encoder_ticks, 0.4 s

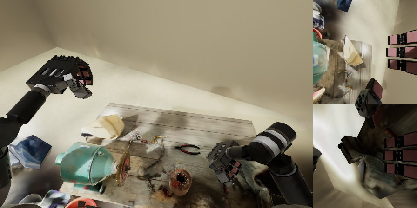R joints 130 -73 -118 -108 24 109 -14, 351 -347 121, -47 27 -84, 55 -66 -52, 56, tips -27 91 162, -25 147 174, -32 170 151, -28 190 124. L joints 43 68 100 120 -15 -67 162, 603 298 439, 43 -84 -33, -82 -51 25, 65, tips -26 -97 159, -18 -165 176, -26 -185 150, -24 -204 122. Torso joints 125. Base. Camera 109 1 844, 71 0 -71, 0 -100 0
3522,1214,707,823,2322,3290,1894,56,-27,91,162,-25,147,174,-32,170,151,-28,190,124,2533,2824,3187,3413,1880,1289,3889,65,-26,-97,159,-18,-165,176,-26,-185,150,-24,-204,122,125,0,0,2048

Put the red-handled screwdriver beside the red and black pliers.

3485,1143,642,843,2082,3275,2001,55,-26,91,162,-24,148,175,-32,170,151,-28,190,124,2533,2824,3187,3413,1880,1289,3889,64,-26,-97,159,-18,-165,176,-26,-185,150,-25,-204,122,125,0,0,2048
